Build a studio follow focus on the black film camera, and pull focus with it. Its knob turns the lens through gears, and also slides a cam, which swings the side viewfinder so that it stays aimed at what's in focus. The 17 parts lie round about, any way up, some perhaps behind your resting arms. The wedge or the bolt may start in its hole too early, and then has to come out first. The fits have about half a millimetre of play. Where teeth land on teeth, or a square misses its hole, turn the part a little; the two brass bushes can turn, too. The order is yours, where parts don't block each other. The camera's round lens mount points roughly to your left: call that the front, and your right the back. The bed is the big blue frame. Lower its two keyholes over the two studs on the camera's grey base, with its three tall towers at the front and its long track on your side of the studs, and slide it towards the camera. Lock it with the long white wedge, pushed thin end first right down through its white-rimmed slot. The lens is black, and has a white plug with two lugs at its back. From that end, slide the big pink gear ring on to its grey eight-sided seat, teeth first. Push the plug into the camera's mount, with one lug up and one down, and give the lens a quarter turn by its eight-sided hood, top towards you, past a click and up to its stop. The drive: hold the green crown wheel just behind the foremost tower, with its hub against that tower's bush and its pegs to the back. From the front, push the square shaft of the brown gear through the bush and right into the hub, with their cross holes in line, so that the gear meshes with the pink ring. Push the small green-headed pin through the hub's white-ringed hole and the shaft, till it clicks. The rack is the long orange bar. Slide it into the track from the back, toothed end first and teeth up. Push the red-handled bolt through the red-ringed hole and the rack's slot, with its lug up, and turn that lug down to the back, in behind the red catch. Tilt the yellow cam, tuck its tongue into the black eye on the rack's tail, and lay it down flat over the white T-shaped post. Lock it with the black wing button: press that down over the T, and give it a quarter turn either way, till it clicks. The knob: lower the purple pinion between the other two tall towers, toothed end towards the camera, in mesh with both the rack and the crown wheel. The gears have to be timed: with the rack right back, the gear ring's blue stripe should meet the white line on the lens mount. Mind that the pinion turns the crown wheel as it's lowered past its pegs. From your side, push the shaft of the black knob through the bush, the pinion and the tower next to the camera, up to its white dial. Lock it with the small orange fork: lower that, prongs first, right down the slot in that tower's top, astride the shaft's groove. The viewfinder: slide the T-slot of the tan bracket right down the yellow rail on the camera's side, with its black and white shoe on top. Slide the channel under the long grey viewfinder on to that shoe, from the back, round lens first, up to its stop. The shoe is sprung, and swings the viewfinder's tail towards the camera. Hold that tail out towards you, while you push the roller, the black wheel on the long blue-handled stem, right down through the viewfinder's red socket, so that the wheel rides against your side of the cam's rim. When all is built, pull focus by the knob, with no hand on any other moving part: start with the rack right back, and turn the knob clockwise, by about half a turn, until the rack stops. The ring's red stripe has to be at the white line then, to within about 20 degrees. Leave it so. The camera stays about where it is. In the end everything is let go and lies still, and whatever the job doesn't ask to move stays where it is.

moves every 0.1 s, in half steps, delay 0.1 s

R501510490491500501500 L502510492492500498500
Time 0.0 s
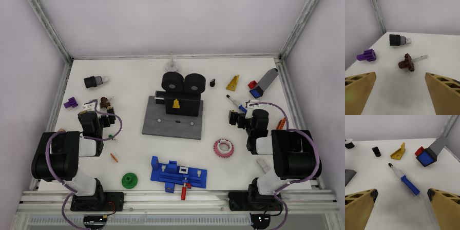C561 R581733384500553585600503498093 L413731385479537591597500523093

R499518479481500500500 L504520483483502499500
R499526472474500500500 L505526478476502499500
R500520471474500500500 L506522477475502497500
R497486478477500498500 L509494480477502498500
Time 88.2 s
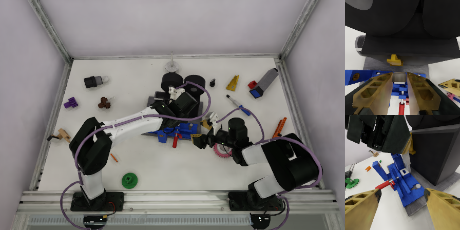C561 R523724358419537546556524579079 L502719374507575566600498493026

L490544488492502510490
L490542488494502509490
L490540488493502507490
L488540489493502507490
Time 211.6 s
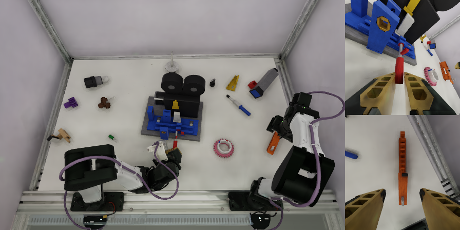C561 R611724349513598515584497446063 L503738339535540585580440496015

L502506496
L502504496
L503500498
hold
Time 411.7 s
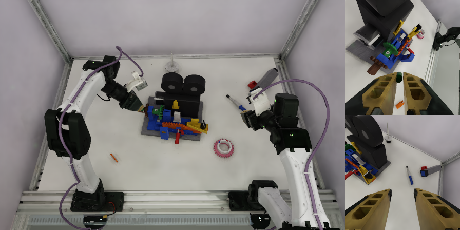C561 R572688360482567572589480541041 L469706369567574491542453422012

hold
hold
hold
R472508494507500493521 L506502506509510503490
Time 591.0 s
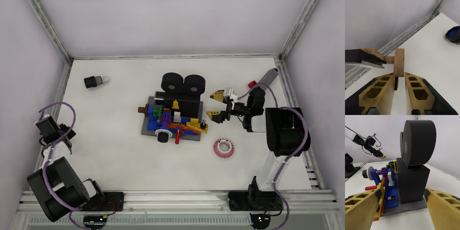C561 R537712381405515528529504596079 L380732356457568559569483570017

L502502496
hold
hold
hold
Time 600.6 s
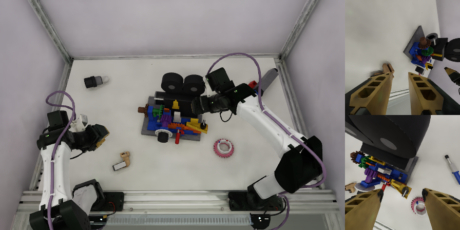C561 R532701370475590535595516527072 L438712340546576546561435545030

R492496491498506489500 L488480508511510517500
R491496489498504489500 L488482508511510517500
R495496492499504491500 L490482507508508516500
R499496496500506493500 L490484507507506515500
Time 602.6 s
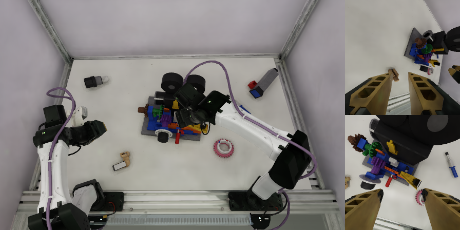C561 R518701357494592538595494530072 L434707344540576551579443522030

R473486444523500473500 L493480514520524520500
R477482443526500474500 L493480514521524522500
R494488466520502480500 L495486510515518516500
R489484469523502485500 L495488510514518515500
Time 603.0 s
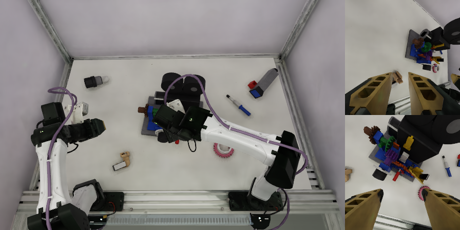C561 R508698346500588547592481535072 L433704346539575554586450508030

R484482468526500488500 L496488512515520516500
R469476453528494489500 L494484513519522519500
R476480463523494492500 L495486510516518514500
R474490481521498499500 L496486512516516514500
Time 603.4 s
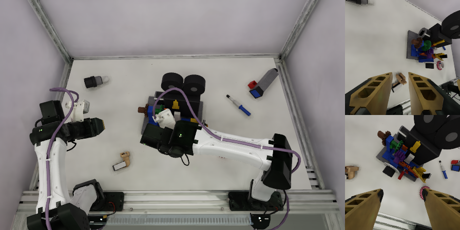C561 R501695338500583556589474538072 L432702347538574555590456496030

R465496494519502504500 L494486513516516514500
R447500492521500510500 L494484513517516515500
R431502485520498516500 L494482516517518515500
R424510497521500522500 L492480517520520516500
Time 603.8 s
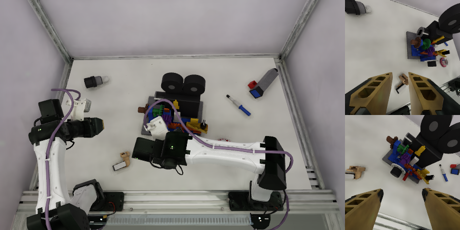C561 R495696334498578562588472538072 L431700348538573557592463486030

R416518510522504526500 L490478518522522519500
R413526516523508528500 L492478517524524518500
R436520515519508521500 L495482515519518514500
R436520511518508524500 L494482516519518514500
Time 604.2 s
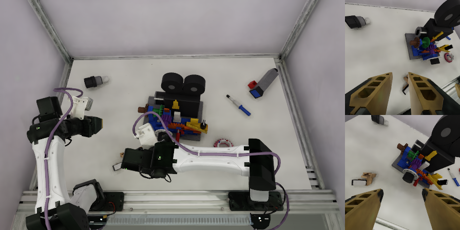C561 R483701333491573568590476537072 L430698350538572558592473473030

R430518510520508527500 L492478517520518513500
R417526508522508531500 L491474520524522515500
R438520507518506524500 L492478517519516511500
R438524504517506527500 L494478516519516511500
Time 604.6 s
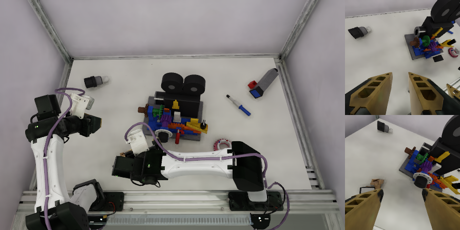C561 R473706333486567573592482534072 L429695352538571560591484462030

R437524503520508530500 L495476518521518510500
R428538499521508532500 L493474519522520512500
R434558493519508526500 L493474519520514509500
R444556491515508523500 L495478518517510504500
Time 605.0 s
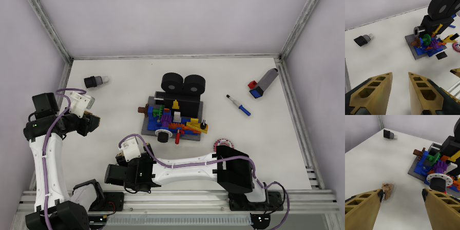C561 R464712332480560578594490532072 L427693354537570561589493454030

R458542494514508522500 L497480514514506500500
R468522499513506520500 L497482514512504497500
R474516500512506518500 L497484514511502495500
R481516500511506514500 L499484513508502495500
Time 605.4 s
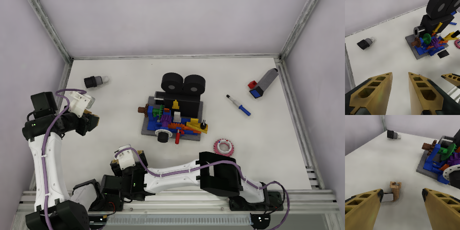C561 R457721329477555580595496530072 L426692355537569562587498451030

R486524500509506511500 L499486513508502495500
R490524499508504509500 L500486512508502495500
R491518501507504507500 L501488509508500495500
R494516502508504505500 L501490509508500495500
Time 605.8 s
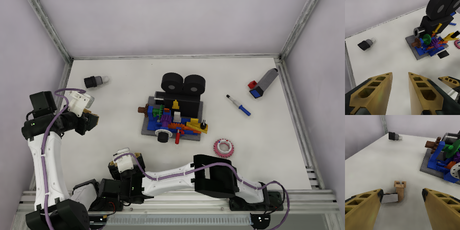C561 R454723328475552582596499529072 L426692355538568563587498451030

R498522501507504503500 L501492509507500496500
R500524500507502500500 L500494507
R500520500506502501500
R502514503506502501500
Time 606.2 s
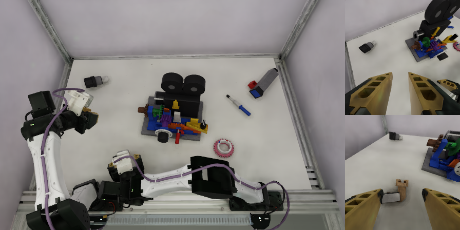C561 R453726328475551582596500529072 L427690356539565565586498450030

R505512504504502499500
R506514506506504498500 L499504498
R508514505505504497500 L499504498
R508514505505504497500 L499504498
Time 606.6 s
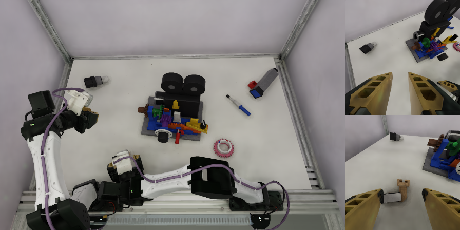C561 R453726327475551582596500529072 L426690357539565565586498450030

R505510504 L499504498
R504504502 L501504497
L501504497
L501504497
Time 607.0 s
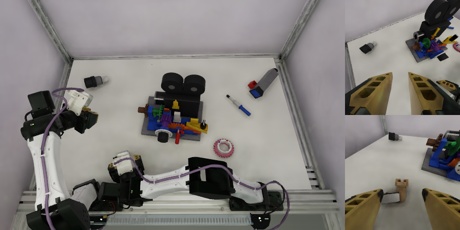C561 R454727328476549584596499528072 L426690357539565565587498450030

L501504497
L501504497
L501504497
L501504497
L501504497
R508504497499502498500 L501504497
R513506494501504497500 L501504497
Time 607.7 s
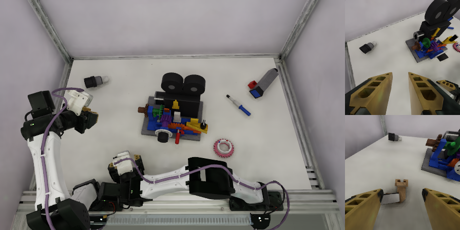C561 R454727328476549584596499528072 L426690357539565565587498450030

R513506494
R512506497501504494500
R513506501500502493500
R511504502500502493500
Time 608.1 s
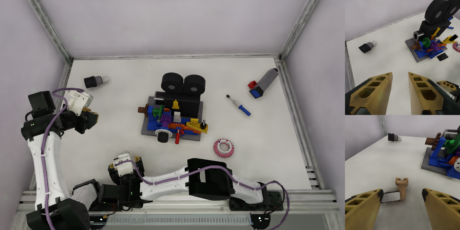C561 R454728327477549584596501526072 L426690357539565565587497450030

R509500503500502493500
R509500503500502493500
R507498503
R502496503
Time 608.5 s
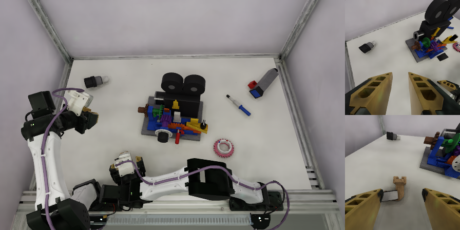C561 R455728327478549584597498526072 L426690357539565565587497450030

R498494504
R495494503
R497494502
R497498502
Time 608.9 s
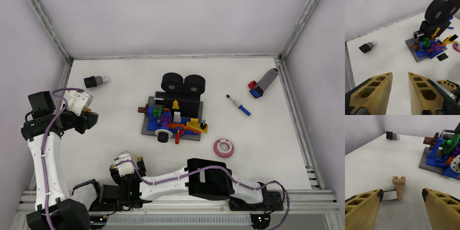C561 R455728327479549584597497526072 L426690357539565565587497450030

R499500503
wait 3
L488498522504502502500
L478494543508502505500
L464496569505502504500
L452492588508502505500
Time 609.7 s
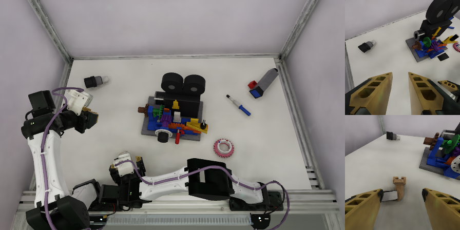C561 R455728327479549584597498526072 L426692358540566563587495451030

L454480587513504506500
L455474589516504506500
L455474592516506506500
L458474587516506506500
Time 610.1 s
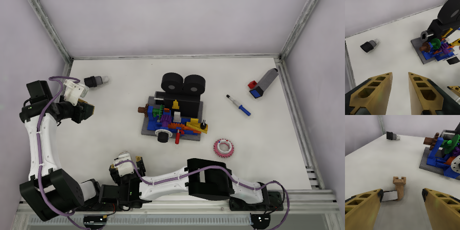C561 R455728327479549584597498526072 L419694368539568562588493452030

R492490503509500506500 L457480588513506506500
R488482503516502514500 L460480581512506504500
R484478505520504516500 L460478581514506503500
R489488505517502511500 L470482560514506503500
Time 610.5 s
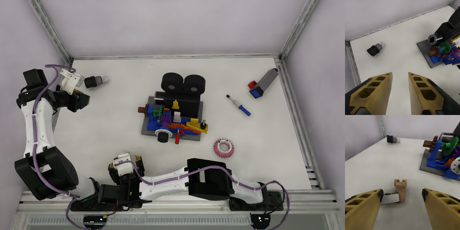C561 R454726328478545586597501524072 L413694379538569562588494452030

R492500498519502507500 L477482553514506503500
R496508493519500504500 L481480551513506501500
R496512491521500503500 L478478555513506501500
R496510486517498501500 L482482545511506502500
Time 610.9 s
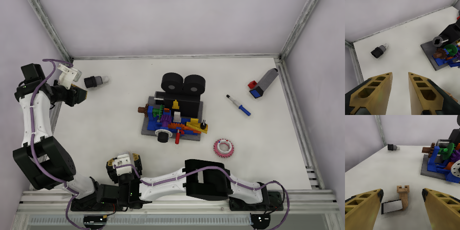C561 R452724329478536590597504522072 L410695385538568562588494453030

R495512484518498502500 L487482535511506502500
R495512484518498502500 L490482525511506502500
R497514485516498502500 L492484524511506502500
R500516486511498498500 L493486522511506502500
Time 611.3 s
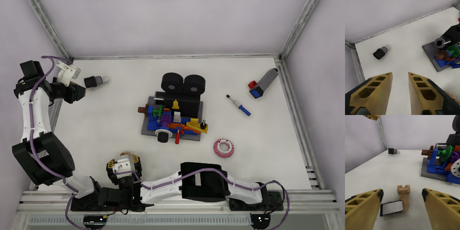C561 R452726329478528593598504522072 L409694387538568563588495453030

R503514486508496497500 L493486522510506501500
R505516485505496497500 L495488518510504501500
R505520485504496495500 L497490514507504500500
R502516484502496496500 L500494507
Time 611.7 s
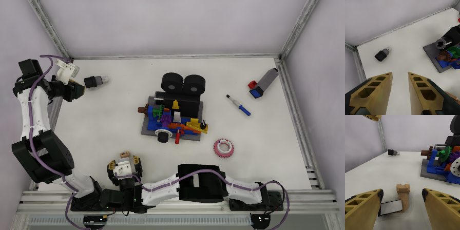C561 R452727329479525594598503521072 L408693389538567564587497451030

R501514487502496496500 L501496504
R501512487
R501512487
R503514486499496496500
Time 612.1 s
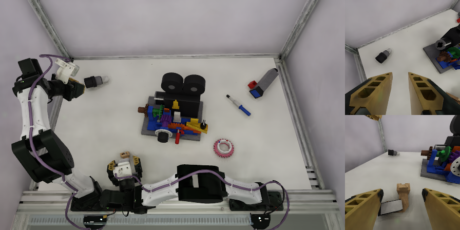C561 R452727328479524595598502521072 L408692390539565565587497450030

R502512489
R500508493
R501504497
hold
